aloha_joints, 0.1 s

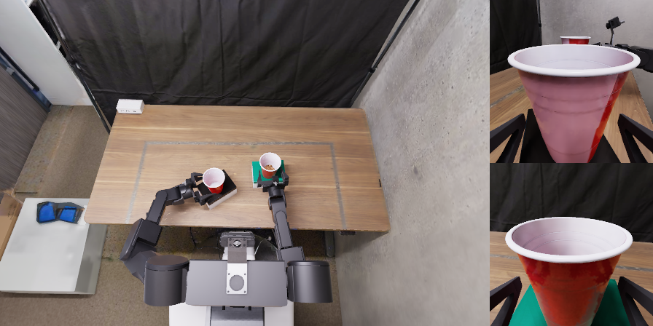R joints -6 2 10 -90 -2 -2 6, 518 -131 149, 99 15 0, 15 -99 1, 99. L joints 23 -33 -26 69 24 -60 17, 449 147 135, 35 -94 -1, -94 -35 1, 99. Camera -81 -23 1340, 47 1 -88, 2 -100 0
[0.397, -0.567, -0.448, 1.203, 0.412, -1.048, 0.292, 0.99, -0.107, 0.032, 0.176, -1.576, -0.031, -0.026, 0.112, 0.99]

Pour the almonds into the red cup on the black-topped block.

[0.401, -0.555, -0.448, 1.211, 0.418, -1.039, 0.280, 0.99, -0.133, 0.031, 0.191, -1.552, -0.054, -0.043, 0.100, 0.99]
